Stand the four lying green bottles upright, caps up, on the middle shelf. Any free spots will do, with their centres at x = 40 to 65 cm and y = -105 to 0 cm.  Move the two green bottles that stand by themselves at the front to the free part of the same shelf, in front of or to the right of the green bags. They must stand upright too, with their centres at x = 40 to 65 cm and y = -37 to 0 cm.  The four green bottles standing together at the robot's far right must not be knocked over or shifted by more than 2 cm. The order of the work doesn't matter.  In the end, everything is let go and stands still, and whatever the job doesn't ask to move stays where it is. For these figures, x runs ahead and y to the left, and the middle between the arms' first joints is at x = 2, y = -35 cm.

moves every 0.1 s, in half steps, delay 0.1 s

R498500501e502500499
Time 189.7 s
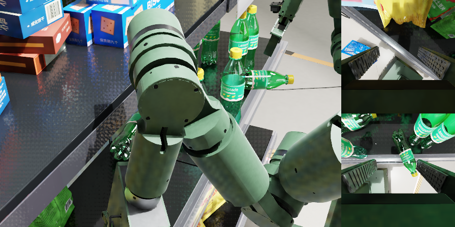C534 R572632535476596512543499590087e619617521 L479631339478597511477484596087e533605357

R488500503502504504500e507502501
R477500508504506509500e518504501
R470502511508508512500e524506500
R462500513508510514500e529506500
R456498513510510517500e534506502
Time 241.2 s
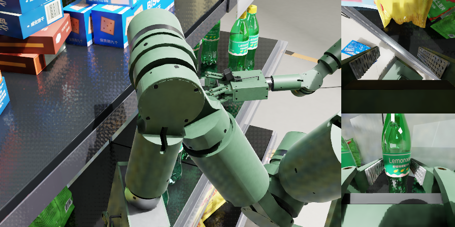C534 R506642498400505495495500600066e652609539 L479631339478597511477484596086e533605357

R509494500500500500505
R516490502
R521488502
R522488501
R522486501
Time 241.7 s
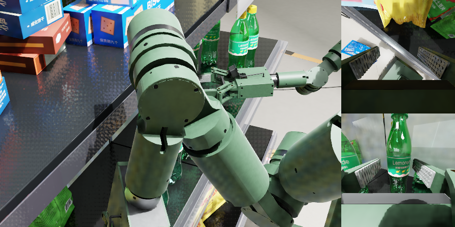C534 R510639498400505495495500600075e656608540 L479631339478597511477484596086e533605357

R521486502
R521488502
R521488502
R521486502
R522486501
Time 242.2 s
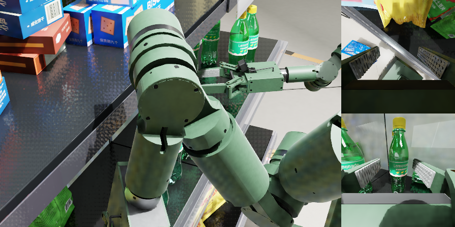C534 R515635498400505495495500600075e661605541 L479631339478597511477484596086e533605357

R522486501
R521488502
R521488502
R522486501
R522486501
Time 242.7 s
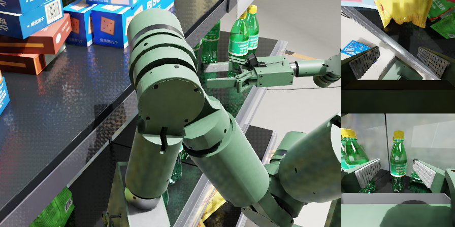C534 R521631498400505495495500600075e666602543 L479631339478597511477484596086e533605357

R514492502
R505498502
hold
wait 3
R495500509496502500500e499502498
R483502536484512498500e495508493
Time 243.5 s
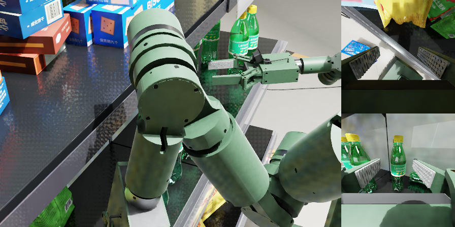C534 R524629499400505495495500600075e668600543 L479631339478597511477484596086e533605357

R470506570469522499500e492516486
R464510597455530498500e489522481
R465518618446538498500e486524478
R470528629438542499500e483528472
R480540632433544501500e483528471
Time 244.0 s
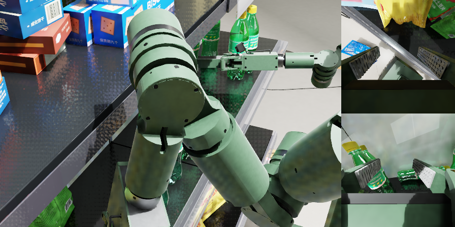C534 R515633525403511521523540589075e666605539 L479631339478597511477484596086e533605357

R492550624432546504500e480528470
R502558608434544505500e482526469
R509562590440540507500e483522472
R513556569450534507500e485518476
R513544544462524504500e489514481
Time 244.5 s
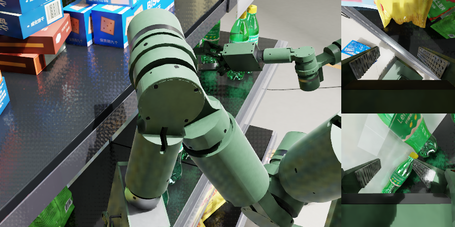C534 R515649555416529547547582533075e661612531 L479631339478597511477484596086e533605357

R509528525477514503500e495508489
R501510508494506501500e497504497
hold
hold
hold
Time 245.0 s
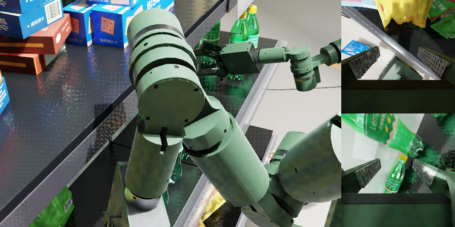C534 R517654560421534550548586517075e658614529 L479631339478597511477484596086e533605357

hold
R491506504489508494495
R484512509479516487495
R479510507476516486495
R477512508476516486489
R478510510478518486489
R478510510481516487489
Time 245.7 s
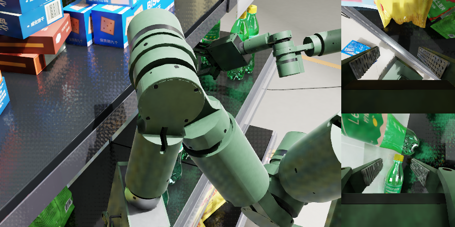C534 R513658563435554553560580493062e645616527 L479631339478597511477484596086e533605357

R478512510483512490489
R483514512483512490489
R485510511488510492490
R487508510491506495500
R492508508494504496500
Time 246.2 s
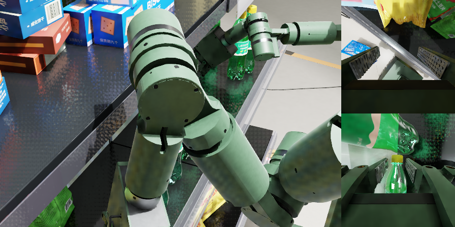C534 R509662566447568550566571474043e630616527 L479631339478597511477484596086e533605357

R494504507
R497504503
hold
R500500500499502498495
R500500500499502498495
